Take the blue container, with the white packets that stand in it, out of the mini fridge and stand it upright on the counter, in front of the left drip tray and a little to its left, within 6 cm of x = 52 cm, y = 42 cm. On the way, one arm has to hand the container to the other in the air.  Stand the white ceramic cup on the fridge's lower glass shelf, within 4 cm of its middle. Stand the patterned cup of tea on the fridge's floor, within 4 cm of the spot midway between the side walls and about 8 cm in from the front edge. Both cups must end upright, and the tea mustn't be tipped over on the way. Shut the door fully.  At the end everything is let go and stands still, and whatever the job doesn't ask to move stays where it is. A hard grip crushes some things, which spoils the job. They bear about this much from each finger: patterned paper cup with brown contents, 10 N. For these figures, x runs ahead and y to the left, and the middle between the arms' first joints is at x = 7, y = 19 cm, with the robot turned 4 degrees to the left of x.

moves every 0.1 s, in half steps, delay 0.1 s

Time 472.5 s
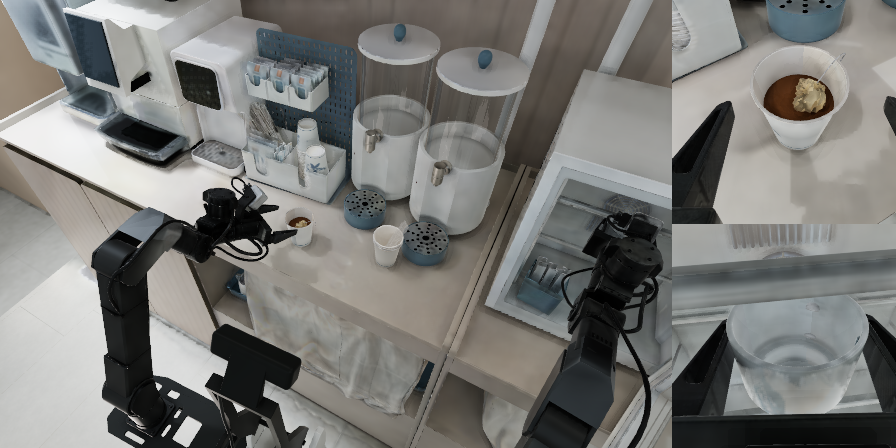C548 R643654387559506581581500441073 L471695431578534552555500417090

R534488534
R520496519
R513502509
R508510503
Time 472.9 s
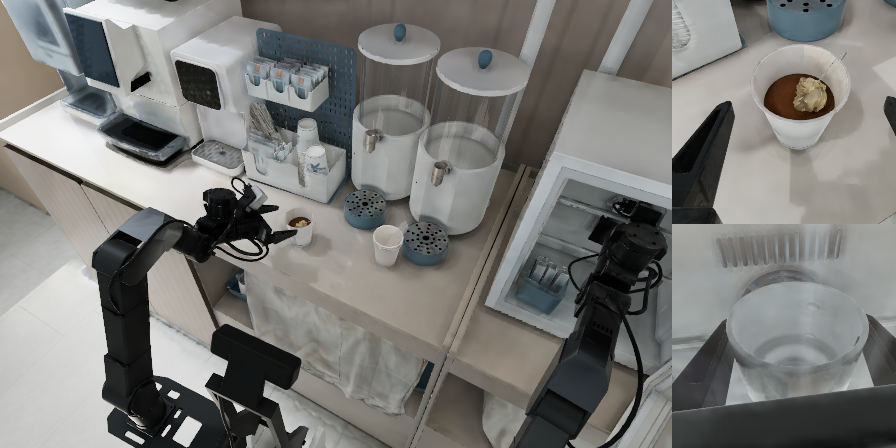C548 R647654393559505581581500441073 L471695431578534552555500417090

R506512499
R505510497500502500529
R505508496498502501529
R505506497498502501519
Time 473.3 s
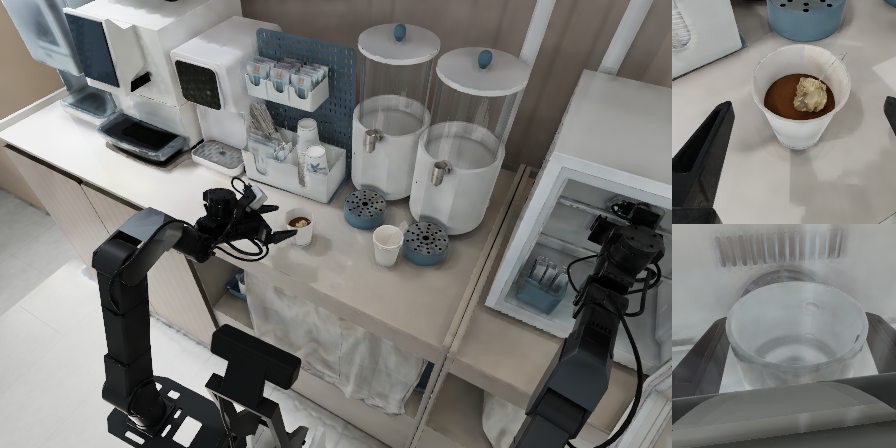C548 R647654393559503581581500441098 L471695431578534552556500417090

R504506498
R504506498
R505508497
R504506498
R504506498
R504504498
R502504499
hold
